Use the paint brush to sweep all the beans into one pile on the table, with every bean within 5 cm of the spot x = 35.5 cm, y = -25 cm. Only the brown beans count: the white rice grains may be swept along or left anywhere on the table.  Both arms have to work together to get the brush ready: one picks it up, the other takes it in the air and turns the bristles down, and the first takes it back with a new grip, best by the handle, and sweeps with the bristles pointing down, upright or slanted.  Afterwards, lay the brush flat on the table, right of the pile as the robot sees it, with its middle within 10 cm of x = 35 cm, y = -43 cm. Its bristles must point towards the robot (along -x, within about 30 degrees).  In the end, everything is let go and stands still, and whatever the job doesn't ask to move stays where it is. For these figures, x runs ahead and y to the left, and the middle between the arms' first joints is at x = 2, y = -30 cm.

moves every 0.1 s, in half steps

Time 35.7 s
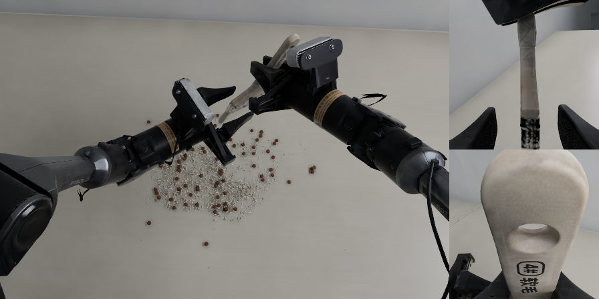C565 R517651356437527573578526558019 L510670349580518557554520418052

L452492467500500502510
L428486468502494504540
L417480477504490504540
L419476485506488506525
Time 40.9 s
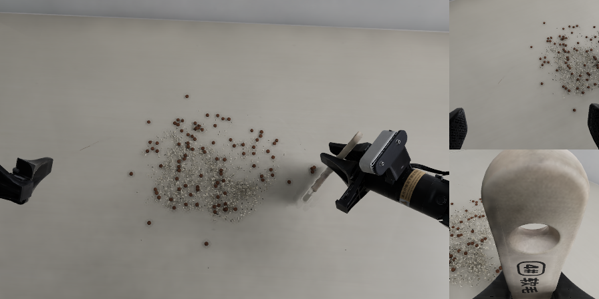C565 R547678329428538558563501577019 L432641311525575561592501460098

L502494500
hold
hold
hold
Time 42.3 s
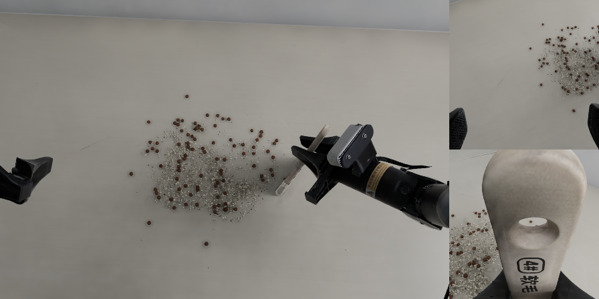C565 R534681335426534558562502578019 L432640311526575561591501459098

R448512545498504498490
R460512536
R456512539
R448512545498504496490
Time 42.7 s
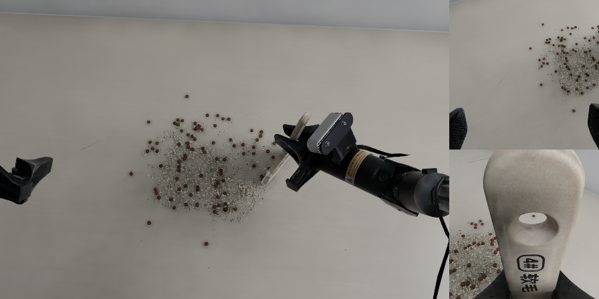C565 R526681341426533559562501578019 L432640311526575561591501459098

R460512536
R456514539
R448512543498504498490
R458512536
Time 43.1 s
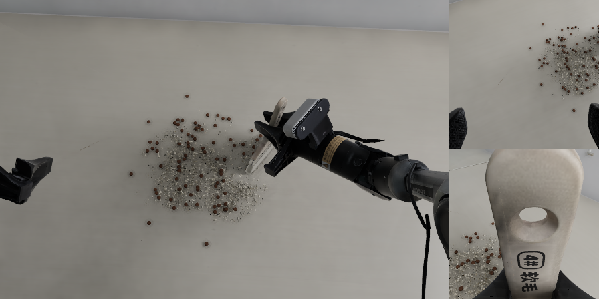C565 R518681347426531559563501578019 L432640311526575561591501459098

R458514534
R454512539498502496490
R466490528
R483466515496502496490
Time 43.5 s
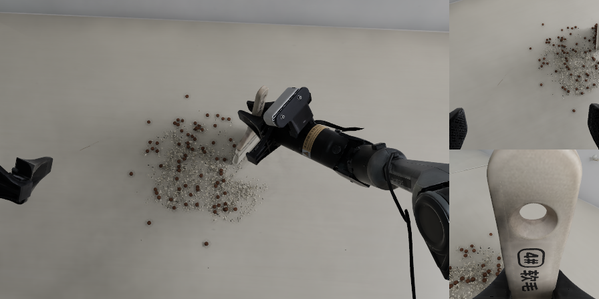C565 R512680352426532559563501578019 L432640311526575561591501459098

R469466510498500496490
R443462511502496496490
R417464513506494496490
R411468513506496498490
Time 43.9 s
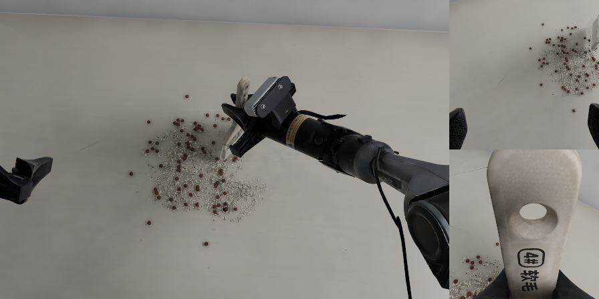C565 R502676354425533557560500580019 L432640311526575561591501459098

R411480515502496498490
R415486519
R415488521
R415488519500500500490
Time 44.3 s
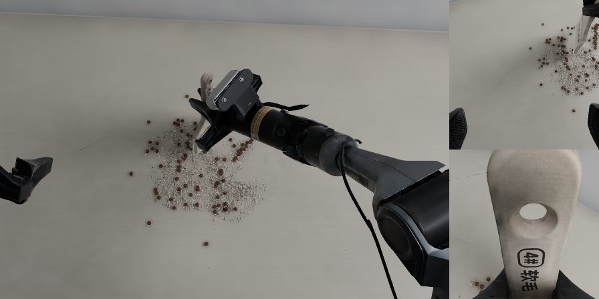C565 R488676356424534555558498581019 L432640311526575561591501459098

R413490519
R413490519
R413490519
R413492521500504504490
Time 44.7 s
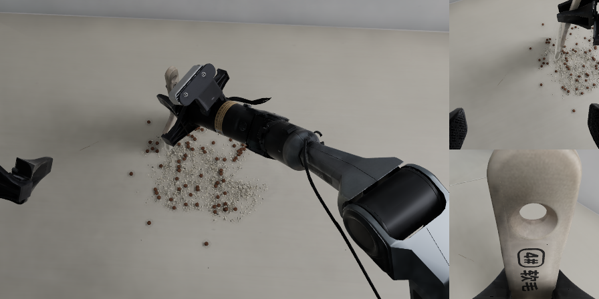C565 R473676359423534554557498582019 L432640311526575561591501459098

R413494521500506504490
R415496519498506506490
R415498519498506504490
R417498519498506504490
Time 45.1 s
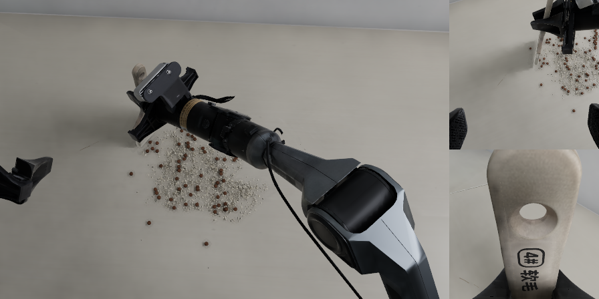C565 R461678361423532555558499581019 L432640311526575561591501459098

R445512513498504504490
R472526506
R511518487
R538518472
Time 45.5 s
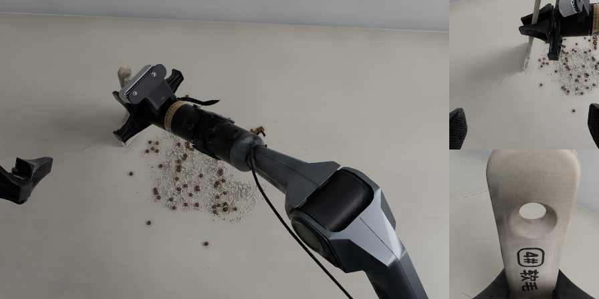C565 R454679362423530556559500581019 L432640311526575561591501459098

R560522457496504496490
R571520452496504492490
R575518450495504490490
R579518449495504490490
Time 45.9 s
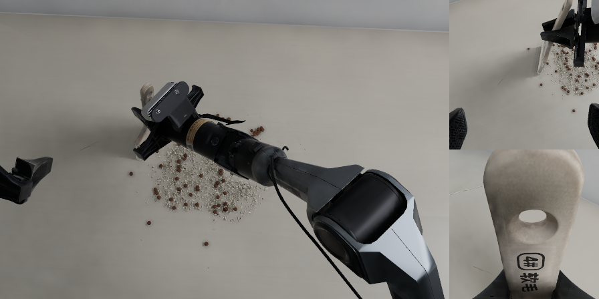C565 R465680353423531556559502581019 L432640311526575561591501459098

R579518449496504492490
R581518449496502492490
R579518447496502492490
R577518449495502490490
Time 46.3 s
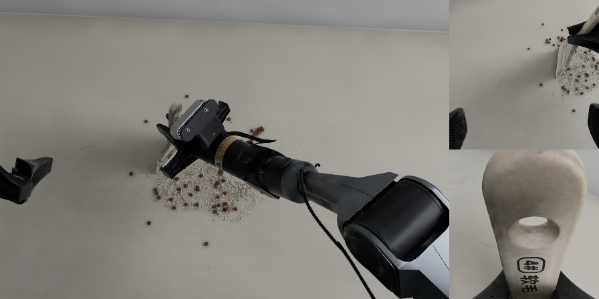C565 R477681344423532556559501581019 L432640311526575561591501459098

R556516465496502492490
R548516469496504492490
R544514471496504492490
R544514469496502492490
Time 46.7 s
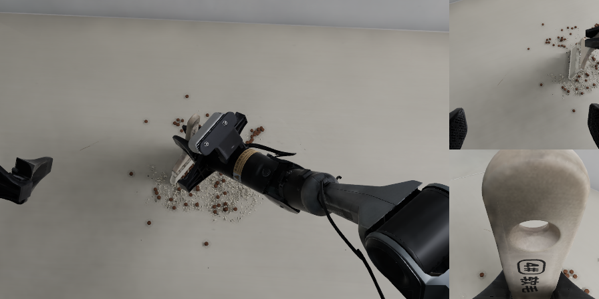C565 R483681339424533556559501580019 L432640311526575561591501459098

R535514480496502492490
R520488491496502494490
R508464500496502494490
R504466500498502494490
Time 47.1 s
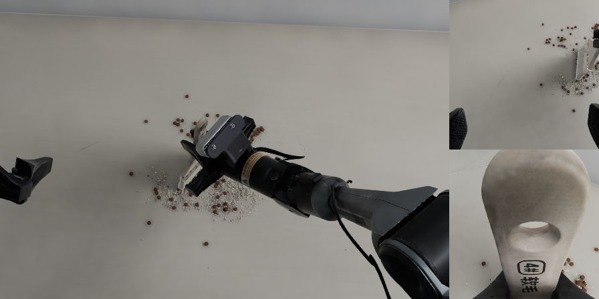C565 R486681337425536555560502580019 L432640311526575561591501459098

R502470504
R500476504
R498478504
R498478504
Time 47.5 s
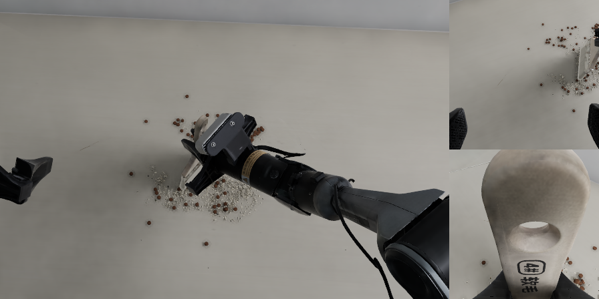C565 R487680337426538555560502580019 L432640311526575561591501459098

R498478504
R498480502
R498488502
R498494500
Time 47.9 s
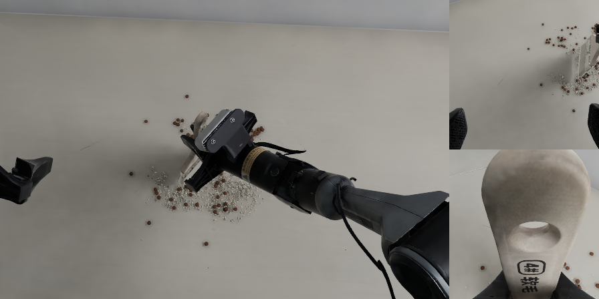C565 R487677338426537556561501580019 L432640311526575561591501459098

hold
hold
hold
R491494525500502502490
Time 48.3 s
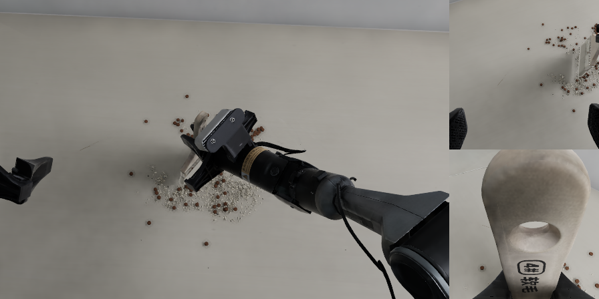C565 R487677338426537556561500579019 L432640311526575561591501459098

R485488551500504502490
R476490573500506502490
R479504583498510500490
R483512579496510498490
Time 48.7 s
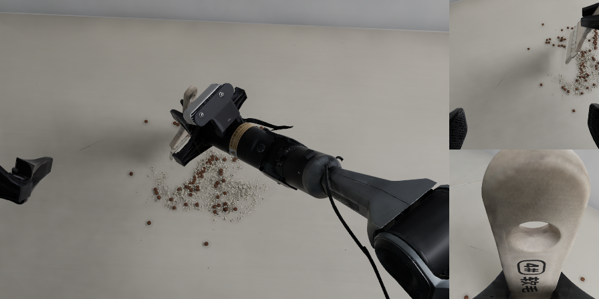C565 R482672349427533559563500578019 L432640311526575561591501459098

R483518579496510498490
R483518583496510500490
R483518579496510500490
R483520581498510500490
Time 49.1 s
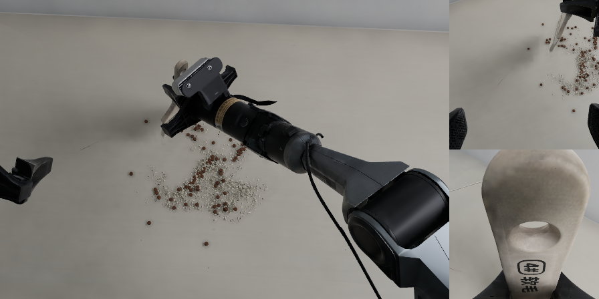C565 R478673362430533563567501574019 L432640311526575561591501459098

R481522583498512500490
R483524581498510500490
R484528577498512500490
R486532577498512500490
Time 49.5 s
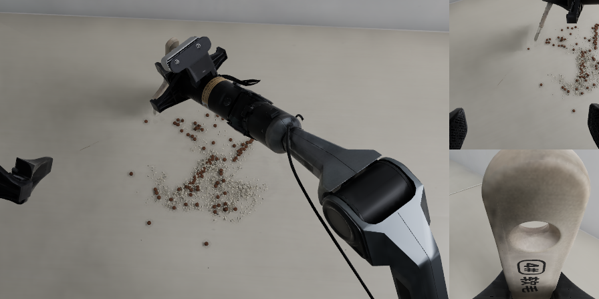C565 R473674375433531567571501571019 L432640311526575561591501459098

R493548552498508498490
R502562528496506498490
R524554493
R538538472
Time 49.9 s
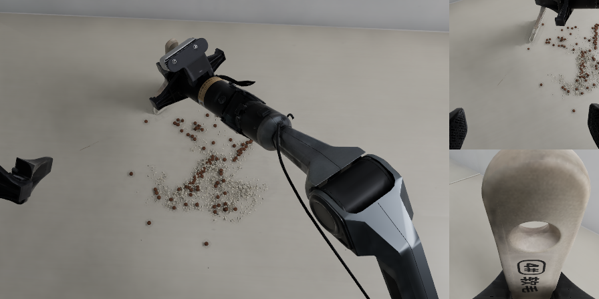C565 R473681379435533569573501569019 L432640311526575561591501459098

R551520453498500498490
R559518445
R565520440496502496490
R565518440
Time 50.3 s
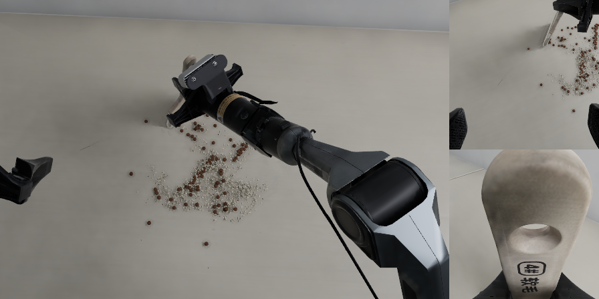C565 R481681370435534568572501569019 L432640311526575561591501459098

R565518440496502496490
R565518438
R567518438496502496490
R563518440
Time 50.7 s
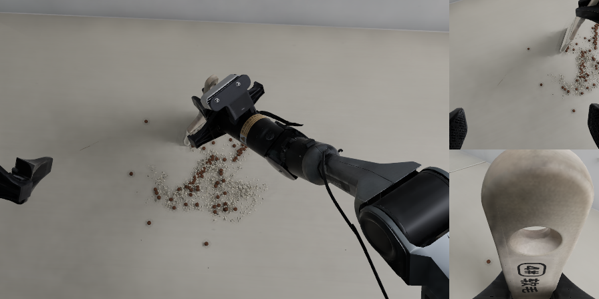C565 R492681359435535568573501569019 L432640311526575561591501459098

R546516459
R540516466496502498490
R540516468
R540516468496502496490
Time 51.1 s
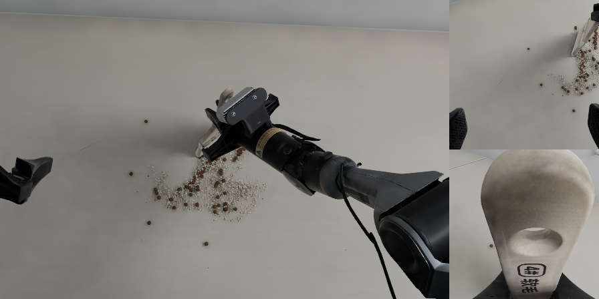C565 R498681353436536568573501568019 L432640311526575561591501459098

R529516476
R513490489
R504466498
R504470500
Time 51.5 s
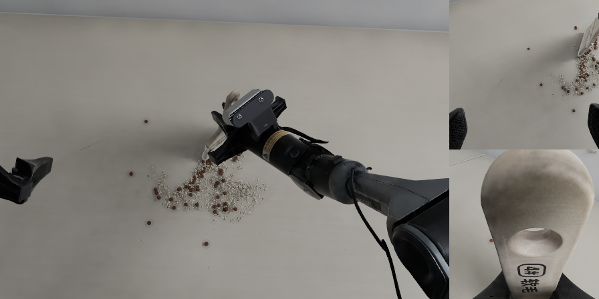C565 R500679351437538568573501568019 L432640311526575561591501459098

R502482502
R502496502
hold
hold
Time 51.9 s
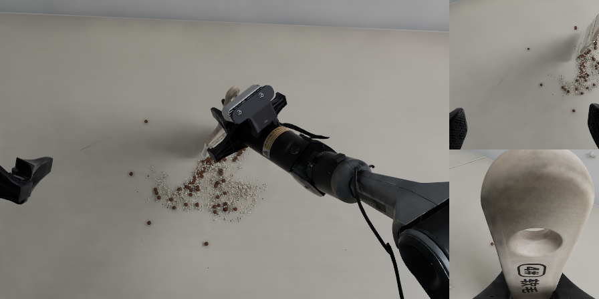C565 R500677351437538568573501568019 L432640311526575561591501459098

hold
hold
R513496477498508508490
R521492451497518514490
R526490426497524518490
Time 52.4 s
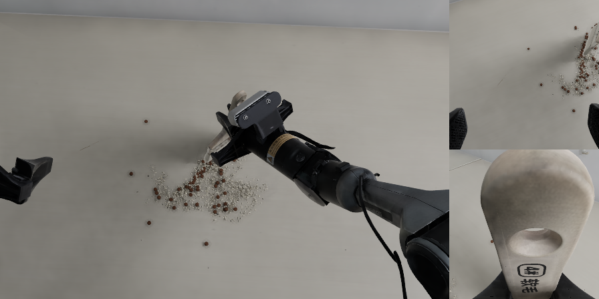C565 R503677347440537571577505563019 L432640311526575561591501459098

R521488417499524518490
R521486421499524516490
R519492421501524510490
R515496419502522506490
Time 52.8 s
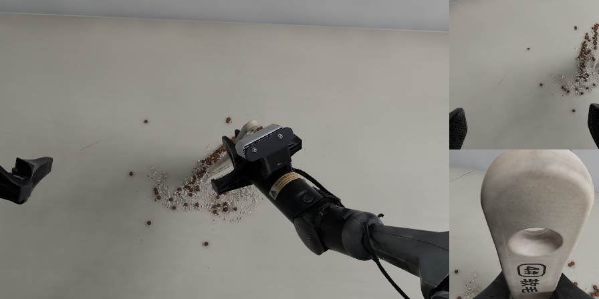C565 R506675333446534577584512553019 L432640311526575561591501459098

R515500419502522504490
R513504417502520500490
R511506417502518496490
R511506419502518494490
